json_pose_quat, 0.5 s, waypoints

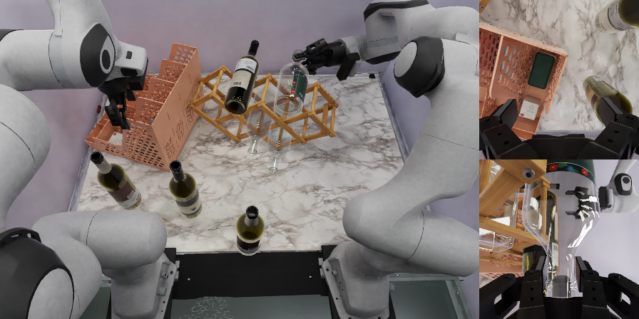R 577 -163 254, -32 94 5, -1 -6 100, 30. L 334 310 315, 1 0 -100, -100 0 -1, 85. Camera -165 40 935, 50 -2 -87, -2 -100 1
{"right": {"position": [0.577, -0.163, 0.254], "rotation": [0.110, 0.122, -0.677, -0.717], "gripper": 0.030}, "left": {"position": [0.334, 0.310, 0.315], "rotation": [0.003, -0.705, 0.709, -0.003], "gripper": 0.085}}

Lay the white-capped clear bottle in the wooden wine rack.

{"right": {"position": [0.578, -0.162, 0.235], "rotation": [0.106, 0.130, -0.683, -0.711], "gripper": 0.000}}
